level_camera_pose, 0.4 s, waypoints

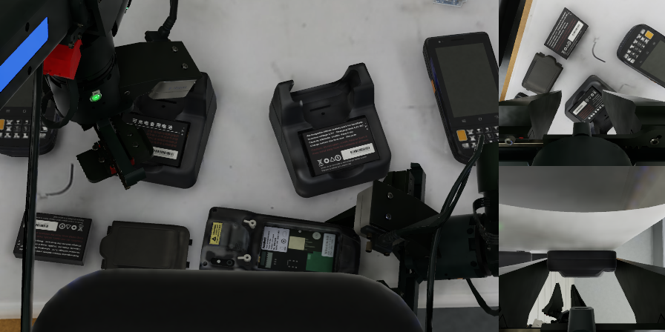R 78 833 383, -88 45 13, -15 1 -99, 68. L -142 755 460, -2 100 5, -46 -5 88, 55. Camera 849, 0 87 50, 100 0 0
R519708346412545513485501401068 L465689365498600505454495588055

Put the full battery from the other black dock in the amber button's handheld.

R520708346411545513485501401027 L472690371502598518503482598056
